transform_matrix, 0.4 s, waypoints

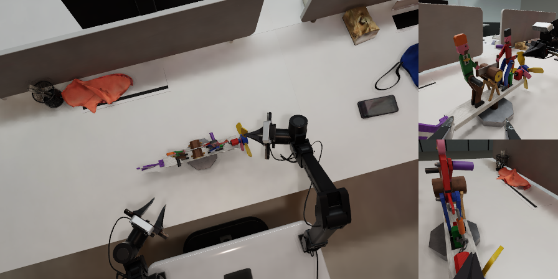R 447 -164 159, 33 93 -17, 94 -33 2, 0. L 285 204 209, 69 -72 -3, -72 -69 1, 43. Camera 277 27 1353, 16 -4 -99, -26 -97 0
right matrix: 0.037 0.945 0.326 0.447 0.169 -0.327 0.930 -0.164 0.985 0.021 -0.172 0.159; gripper: 0.000
left matrix: 0.025 -0.719 0.694 0.285 -0.017 -0.695 -0.719 0.204 1.000 0.006 -0.030 0.209; gripper: 0.043

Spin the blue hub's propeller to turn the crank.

right matrix: 0.064 0.942 0.330 0.485 0.169 -0.336 0.927 -0.164 0.984 -0.004 -0.180 0.136; gripper: 0.001
left matrix: 0.027 -0.719 0.694 0.285 -0.019 -0.694 -0.719 0.204 0.999 0.006 -0.032 0.208; gripper: 0.044
